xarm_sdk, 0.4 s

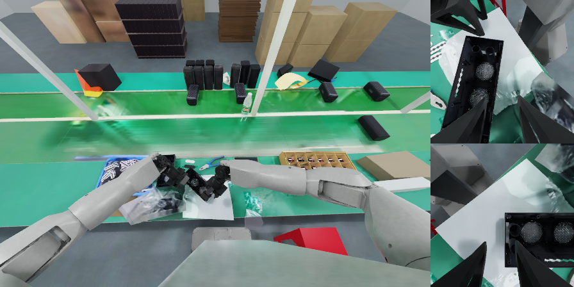R 330 73 109, -34 28 -90, 65 76 -1, 39. L 373 220 135, -33 -50 -80, -84 54 1, 43. Base. Head 0 58. Camera 161 59 904, 54 0 -84, 0 -100 0
right.set_servo_cartesian([330.3, 72.9, 108.8, -179.3, -25.9, 139.4])
right.set_gripper_position(364)
left.set_servo_cartesian([373.0, 220.5, 135.3, 179.0, -36.6, -121.8])
left.set_gripper_position(410)
base.move(0.0, 0.0, 0.0)
head.move(0.0, 57.7)

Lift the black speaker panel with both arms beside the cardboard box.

right.set_servo_cartesian([333.8, 71.4, 109.4, -179.4, -25.5, 139.3])
right.set_gripper_position(362)
left.set_servo_cartesian([374.3, 205.7, 108.8, 179.6, -34.9, -130.5])
left.set_gripper_position(384)
